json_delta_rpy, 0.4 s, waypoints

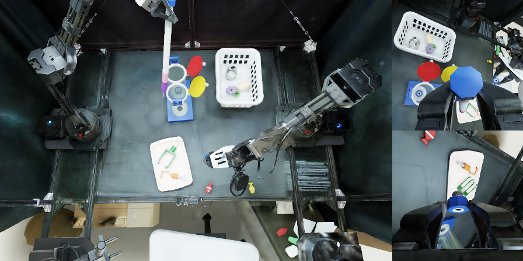R -176 -59 186, -2 55 -84, -30 79 53, 33. L 177 50 484, -17 -74 -65, -88 -19 43, 14. Camera -320 -10 1021, 29 0 -96, -1 -100 0

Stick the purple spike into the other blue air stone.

{"right": {"position": {"x": -1.2, "y": 26.5, "z": 14.9}, "rotation": {"roll": 2.8, "pitch": 3.9, "yaw": 0.7}, "grip": 0.00}, "left": {"position": {"x": 11.4, "y": 1.7, "z": -14.5}, "rotation": {"roll": 0.8, "pitch": 4.4, "yaw": 1.0}, "grip": 0.00}}
